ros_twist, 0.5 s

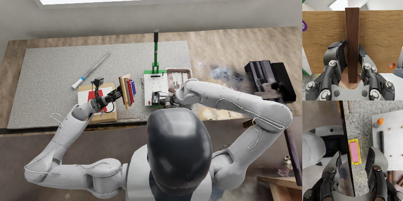R 329 -6 117, -7 58 -81, 98 -12 -17, 49. L 394 183 248, 32 -90 28, -54 7 84, 22. Camera 57 57 1015, 34 -1 -94, -6 -100 -1

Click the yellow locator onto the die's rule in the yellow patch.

right_twist: {linear: {x: -0.023, y: -0.038, z: -0.094}, angular: {x: -0.44, y: -0.27, z: 0.23}}
right_gripper: {position: 0.050}
left_twist: {linear: {x: 0.000, y: 0.000, z: 0.000}, angular: {x: 0.00, y: 0.00, z: 0.00}}
left_gripper: {position: 0.008}
